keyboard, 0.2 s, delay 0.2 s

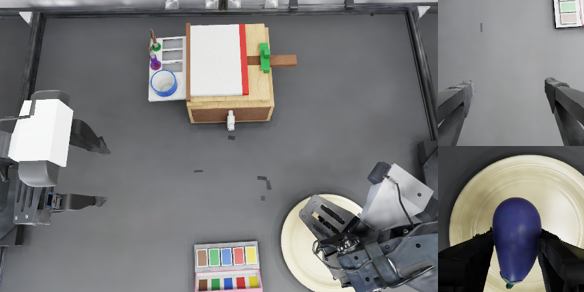R 194 601 46, 22 94 27, 77 0 -64, 34. L -169 474 110, 58 82 0, 0 0 -100, 61. Camera 679, -1 95 30, 100 1 0

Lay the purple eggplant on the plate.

R> d2 f12 s5 x5
